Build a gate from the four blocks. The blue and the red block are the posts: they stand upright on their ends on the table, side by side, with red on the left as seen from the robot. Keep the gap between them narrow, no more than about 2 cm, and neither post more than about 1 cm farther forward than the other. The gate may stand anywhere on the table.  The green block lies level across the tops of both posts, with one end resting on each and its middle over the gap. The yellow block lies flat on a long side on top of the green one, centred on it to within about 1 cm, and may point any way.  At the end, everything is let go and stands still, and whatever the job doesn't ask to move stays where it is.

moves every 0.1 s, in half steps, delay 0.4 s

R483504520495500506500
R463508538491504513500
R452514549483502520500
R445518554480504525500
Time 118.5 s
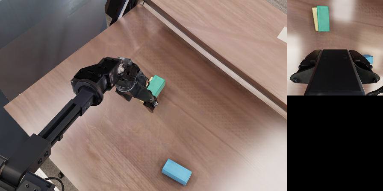C563 R498679336530595506419521555051

R459516539485504519500
R461520536483504520500
R455522540478506525500
R453528545477504528500
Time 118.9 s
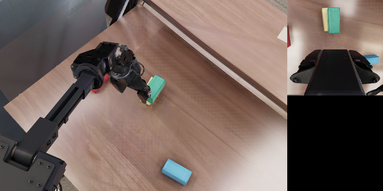C563 R493680343522598498418519554051

R455528540475504530500
R460526535475506528500
R463528532475506528500
R466526527475506528500
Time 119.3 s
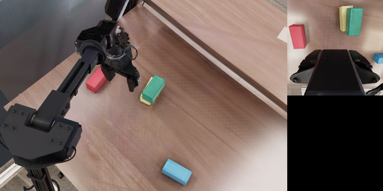C563 R486684351507599485417514554051

R467524524475504528500
R471520521475504528500
R473518520476504526500
R474518518484504517500
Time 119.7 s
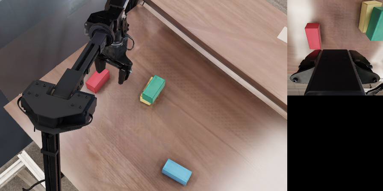C563 R480689358487594469417506555051

R478518517490504509500
R482506509493502506500
R481506508
R479506508
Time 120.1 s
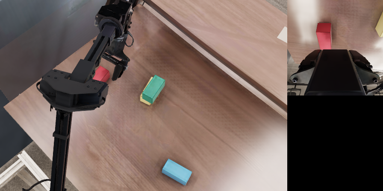C563 R475693362471585456417500556051

R481504508
R481506508
R483506507
R485504506
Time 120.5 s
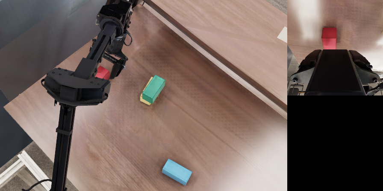C563 R474695365468583455418500557051

R485506506
R483508505
R484504503
R488500501
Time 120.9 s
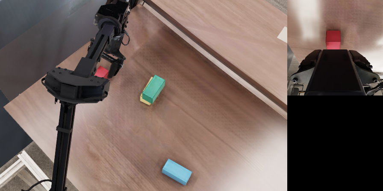C563 R472697366468583454418500557051

R490498503
R490496503
R490498501
R490498501
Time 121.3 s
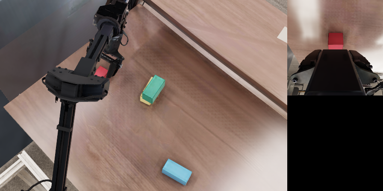C563 R472699367468583453417500556051

R492498500
R494498500
hold
hold
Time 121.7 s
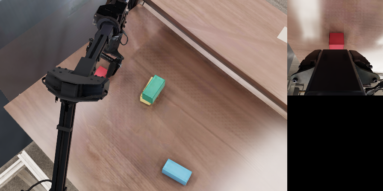C563 R471698367468583454418499557051

hold
R503514497
R510528493498502501500
R512534492
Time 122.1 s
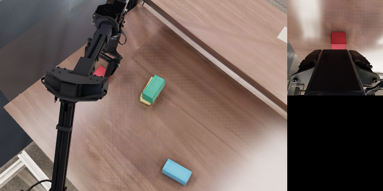C563 R470698367467582454418499557051

R515536494499504502500
R512528497
R512522499
R510516499502502499492
R508512500502502499492
R508508498502502501471
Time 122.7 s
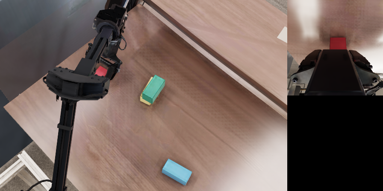C563 R470703366466581452418500558051

R508506500502500501475
R508506500502500499487
R508504500504500499491
R508504500504500501491
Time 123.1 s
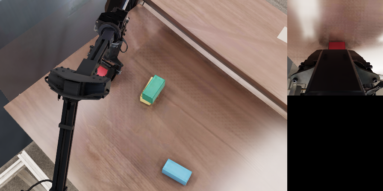C563 R471705366466581452419501558038

R508504500502500499491
R508490498501502498490
R509478495
R511472488502510485490
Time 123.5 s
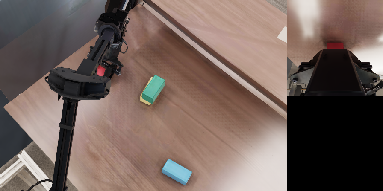C563 R470705366466581452419500558029

R513468482501518475490
R514468477502520470490
R516472475503522468490
R515476473503522466490
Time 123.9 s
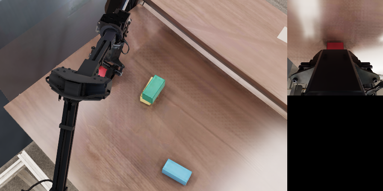C563 R472705365465581453420500560029

R517478472501522468490
R517480472501522468490
R517482472503522466490
R516482470503522468490
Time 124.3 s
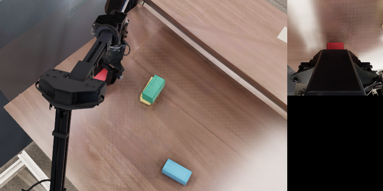C563 R474700361476588458431514571029

R514484471501522468490
R516486470501522466490
R514488471503522468490
R515488473503520468490
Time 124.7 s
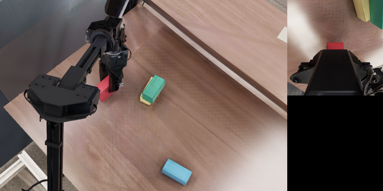C563 R478698355490592462449528581029

R515488473503520468490
R512488471503520468490
R514488471503520468490
R513488473503520468490
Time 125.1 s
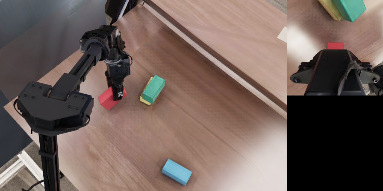C563 R483697349504593463472536589029

R511490474501520468490
R511492474503520468490
R513492473503520466490
R513492473501518466490
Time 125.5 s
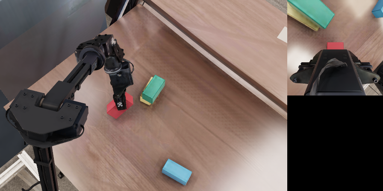C563 R487696342519591462496539592029

R513494473501518468490
R511494474503520468490
R511494474503520468490
R511496474503518468490
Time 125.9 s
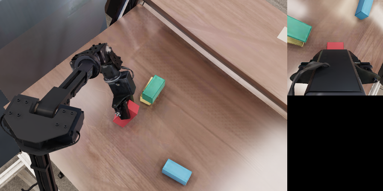C563 R491695336533585458521537591029

R512496476501518466490
R510498478501520468490
R508500479501520468490
R506502479499520467490
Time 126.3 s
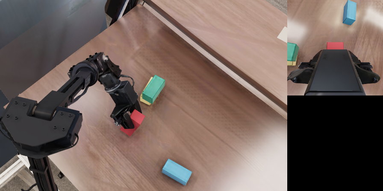C563 R494695330544577453543528586029

R504506484497520470490
R500504492496512480490
R498504494496506485490
R500504494497508482490
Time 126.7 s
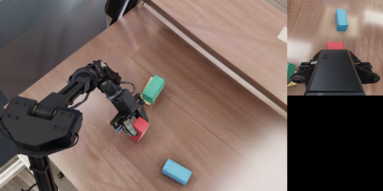C563 R497695326552569449561512578029

R498504494496506487490
R497506497495502491490
R498506501496500495490
R498504501
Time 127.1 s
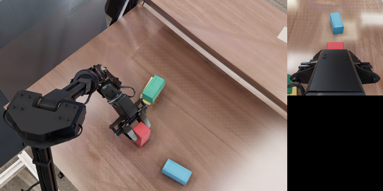C563 R498697324554562443570503571029

hold
hold
hold
hold
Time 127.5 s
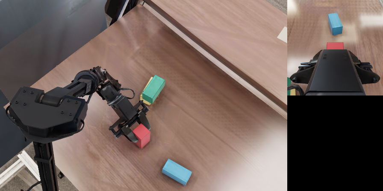C563 R498698324556559442572501570029

hold
hold
hold
hold
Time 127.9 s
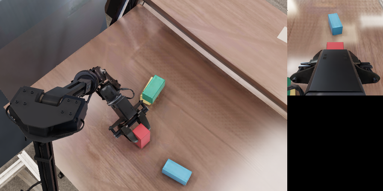C563 R498698324556558442572501570029

R500500500499500498514
R500500500500500500512
R500500500500500500507
R501494502
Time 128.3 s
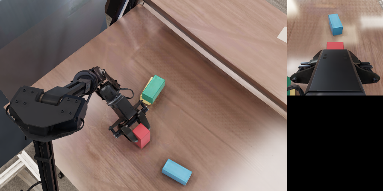C563 R498698324557558441571501570029

R501496502
hold
R507480494502500499511
R513462486502500501511
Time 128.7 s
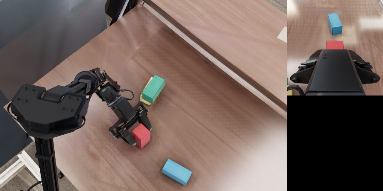C563 R498699323557557440571503570040

R525464472509496508506
R536476460510490514500
R542488459515486516500
R539494464518484520500
R534498465519484522500
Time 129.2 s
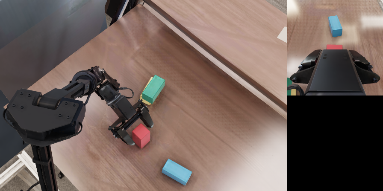C563 R498696322557559443571501571050

R532500468520484519500
R529502471517486516500
R527502471514490513500
R521504473509496508500
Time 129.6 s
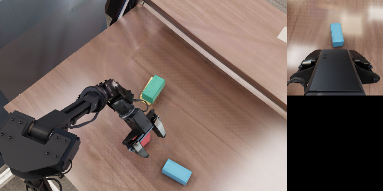C563 R505694315554572455562503579050

R517504474
R510504485
R511504486
R513504488
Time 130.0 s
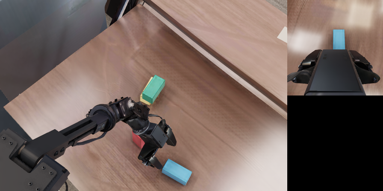C563 R511694310550581469552501585050

R511504488
R509504489
R511508486
R510506491
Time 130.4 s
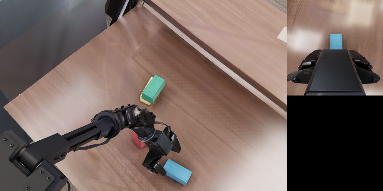C563 R513695307548582469554500584050

R506508492
R507514494
R505510494
R503506495
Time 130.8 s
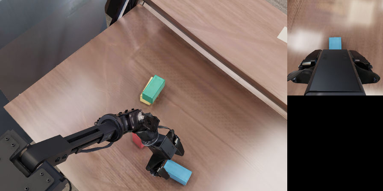C563 R515696305549582470554499584050

R503502497
R503502497
R503502497
R503502495
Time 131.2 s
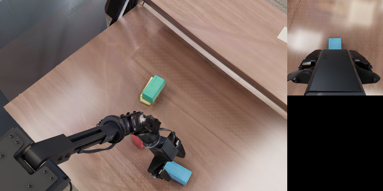C563 R516697305549582470553500585050

hold
hold
hold
hold
R499514502
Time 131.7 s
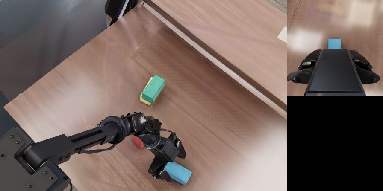C563 R516697305549582470553500585050

R496528507
R494532508499498502500
R494528508
R495520506
R495516506500496500500
R496512507500496500493
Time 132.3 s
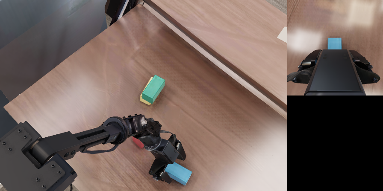C563 R516701305548582469553500585050

R497508505500498500493
R497504505500498500472
R497500505500498500475
R497500505502500499487
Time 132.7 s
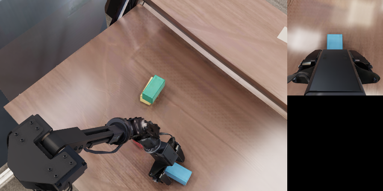C563 R516705305548582469552501585049

R497500505502500499491
R497500505500498500491
R497500505500498500491
R497490505
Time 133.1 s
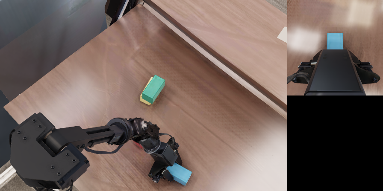C563 R516705305548582469552501585028

R499480502502500501490
R500476500509504510490
R501474502516506518490
R504474501521508523490
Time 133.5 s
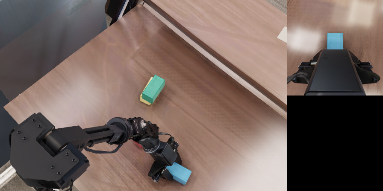C563 R516705305549582470551501586028

R509474502526510524490
R507474502526512524490
R507474502526510524490
R504474501524510526490
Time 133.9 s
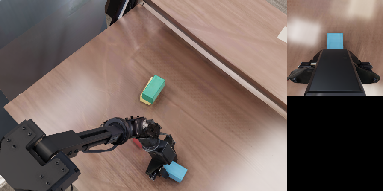C563 R513703306538589475551503586028

R502476499522512527490
R499476504524510526490
R497478505524508526490
R498482507525508528490
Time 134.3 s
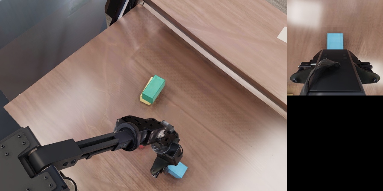C563 R513700308518598491555498584028

R496486507525508528490
R495490510523508529490
R493494510524506531490
R493496510525506530490
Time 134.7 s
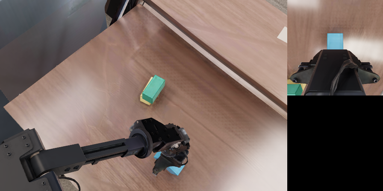C563 R511697310498600507560495580028

R492498509525508530490
R493498510525506530490
R495498512525506528490
R495500510525506528490
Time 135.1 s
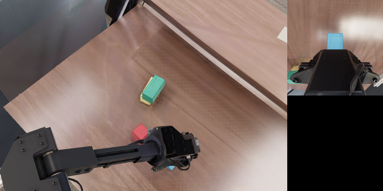C563 R509695312478595524564495576028

R493498510525506530490
R495500510525506530490
R496502509527506528490
R501500504518504518490
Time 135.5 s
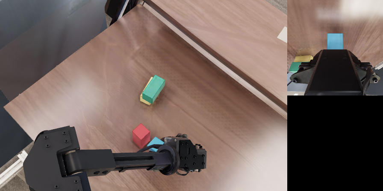C563 R506696315461583540568497573028

R502502501512502513490
R501502504516504512490
R501502504514504511490
R502502501507502504490
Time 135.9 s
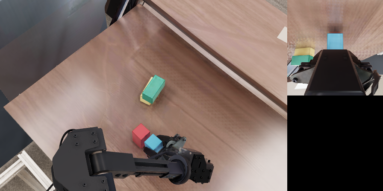C563 R503697318448566553571500570028

R502504501
hold
R504498499
R504498499
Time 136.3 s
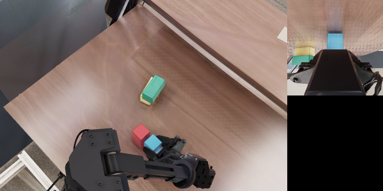C563 R503699319444559558572501569028

R504498499
R504498499
R504498499
R504498499
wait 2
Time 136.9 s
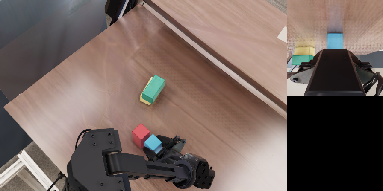C563 R503699319444559558572500569028

R502500499500500500514
R502500499500500500512
R502500499500500500508
hold
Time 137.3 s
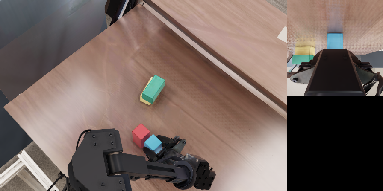C563 R503699319444558559572500569028

hold
hold
R500484500500500500511
R501470502500500500511
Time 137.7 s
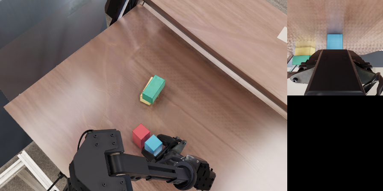C563 R503700319444558559572500569039

R499462502501492496506
R499460504501484489500
R498460507499474484500
R496462507498468480500
R494464516500466477500
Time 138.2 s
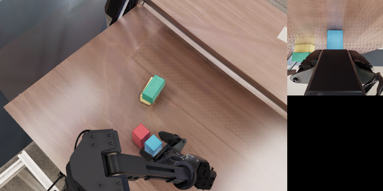C563 R503697319443557559571498570049

R495466518500464477500
R494468523500464477500
R495470526502464477500
R494478529502462477500
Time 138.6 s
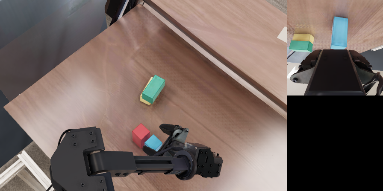C563 R504689319442563551560491580050

R493482533502462477500
R494488535500464479500
R494494537500464479500
R494500537500464479500
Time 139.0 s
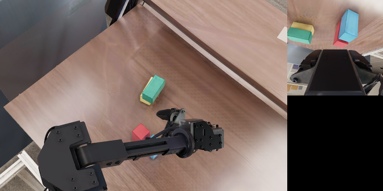C563 R504684324442572538538482591050

R494506537500464477500
R497512538500464477500
R499512540502464477500
R497514538502464477500
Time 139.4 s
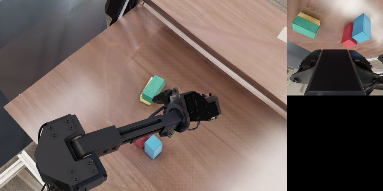C563 R504681330447581525511477597050

R497516538502466477500
R499514538502466477500
R499514538502466477500
R499514538503466476500
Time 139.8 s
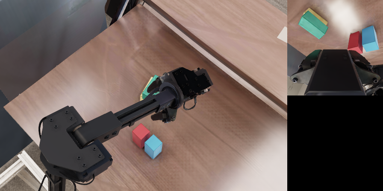C563 R504683337454588513484477596050

R498514536503464476500
R497514532502464477500
R498512528502466477500
R497512526502466479500
